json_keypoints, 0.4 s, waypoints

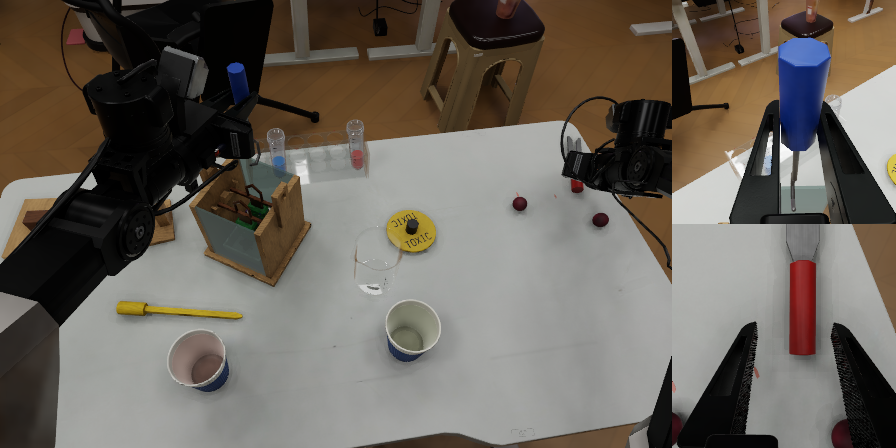R 525 -519 55, 62 -24 -75, -39 -92 -2, 44. L 538 58 294, 81 -57 -13, -57 -82 0, 20. Camera 74 13 688, 54 -9 -84, -16 -99 0
{"right": {"points": [450.6, -489.8, 145.2, 537.3, -489.0, 56.1, 512.2, -548.4, 54.5]}, "left": {"points": [440.8, 126.6, 309.9, 526.9, 42.1, 294.4, 549.8, 74.8, 294.3]}}

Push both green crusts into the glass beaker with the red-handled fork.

{"right": {"points": [451.4, -493.2, 137.6, 537.6, -494.5, 48.2, 512.1, -554.0, 47.8]}, "left": {"points": [440.9, 126.6, 310.0, 532.6, 50.2, 294.3, 544.1, 66.6, 294.3]}}
